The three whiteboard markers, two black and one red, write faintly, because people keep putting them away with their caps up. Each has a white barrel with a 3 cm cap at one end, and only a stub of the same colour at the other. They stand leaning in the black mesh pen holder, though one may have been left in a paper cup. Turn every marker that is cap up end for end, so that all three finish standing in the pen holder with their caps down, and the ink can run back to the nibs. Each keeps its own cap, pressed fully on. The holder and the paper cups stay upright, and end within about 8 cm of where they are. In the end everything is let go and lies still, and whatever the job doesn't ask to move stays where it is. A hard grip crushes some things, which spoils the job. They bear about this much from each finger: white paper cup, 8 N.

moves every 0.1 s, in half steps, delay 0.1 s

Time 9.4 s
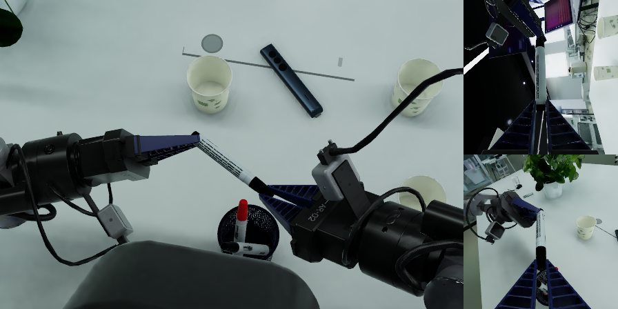C569 R509721321423541548561525576015e604677237 L490720337598481509517596520016e396705276

L500498500500500500493
L502498500500500500493
R500500498500500500518
R500500498500500500518
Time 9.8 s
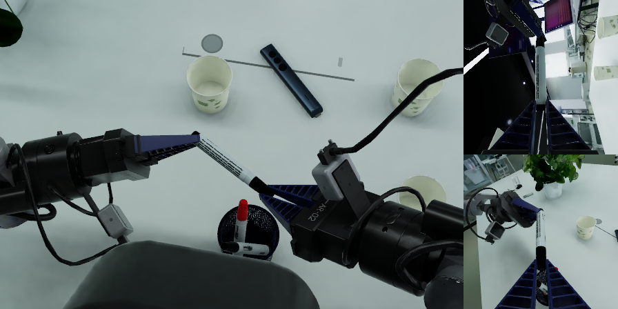C569 R509720321423541548561525576017e604677237 L490720338598481509517596520016e395705276

R500500500500500500514
hold
hold
hold
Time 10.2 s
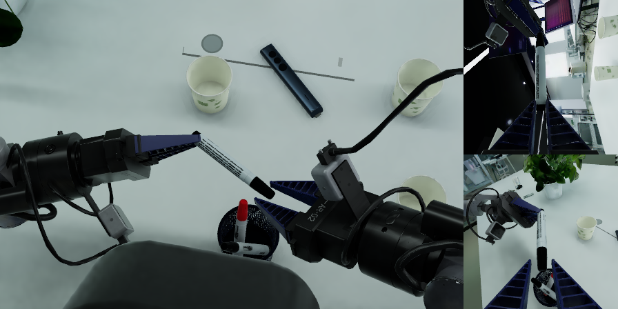C569 R509720321423541548560525576032e604676237 L490720337598481509517596520016e395705276

hold
R507498495 L500500500502500500490
R514494490 L502500498502502502490
R529486477 L507500495510504509490
R541482465 L515500493516508514490
R543486454 L523498490525512518490
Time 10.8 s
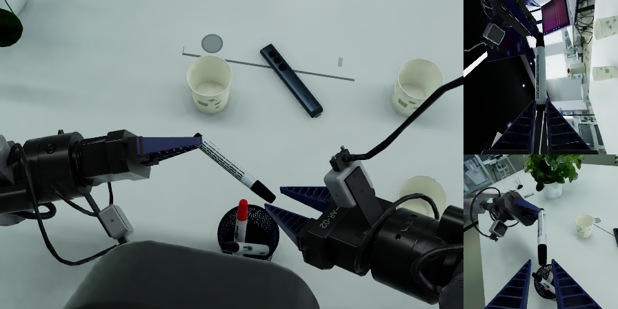C569 R513718318423541548560525576032e606672232 L491720337599484506514596524016e395704277

R540490449 L528498487528514522490
R532494450 L528496487530514523490e496482523
R527496455 L528498485530514523490e496480523
R520498462 L527494490530512521490
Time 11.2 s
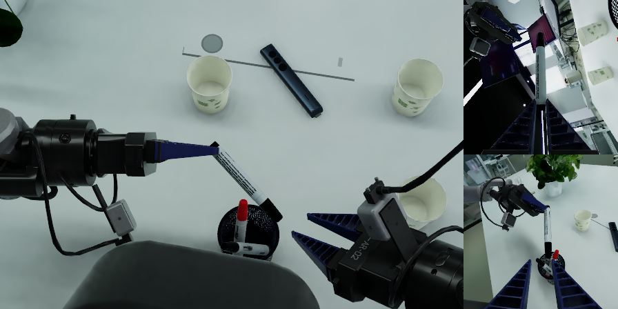C569 R521716308423541549561525575032e607665220 L496721334600501495501591542016e394700282

R519498467 L528496487530514523490
R512498476e487516458 L530496485528516522490
R508498485e486522466 L528496485528516522490
R503496493 L528498485530514523490
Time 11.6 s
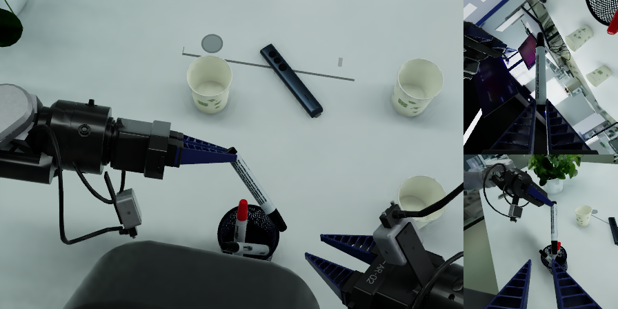C569 R524716302423541548561525575032e605665212 L502721331597519487492580559016e393694288

L528498485530514523490
L528496483530516523490
L528498485530514523490
Re493516493 L528496487530514521490
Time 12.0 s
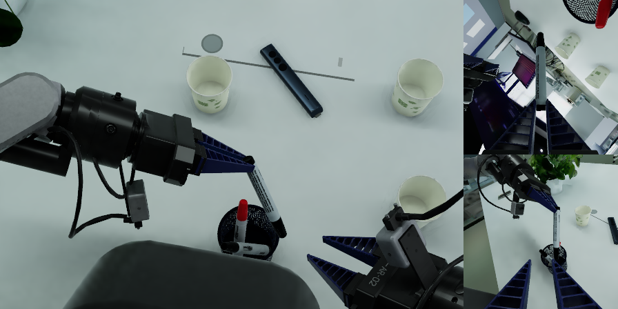C569 R525716302423541549561525575032e604666210 L507721329591539485486564576016e393686295

Re492518491 L526496486528516522490
L522498488530516523490
L520498489530516523490
L520498489530514523490
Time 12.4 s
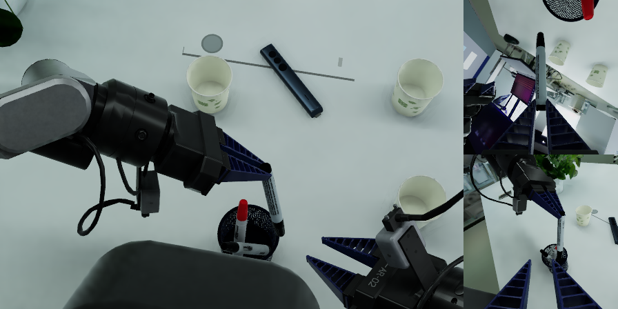C569 R524716302423541548561525575032e603668209 L512722326581557485485545588016e396676302

L519496491530514523490
L517496491528516522490
Re493514495 L515498491526514520490
Re493516493 L511498494519510515490
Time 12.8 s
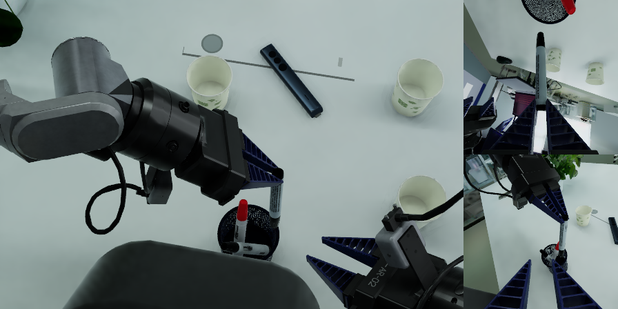C569 R524716302423541548561525575032e603669209 L515722325570571492487524596016e402667309

L509498492516510514490
L510500496516508514490
L511500494516510514490
L509500494514508512490
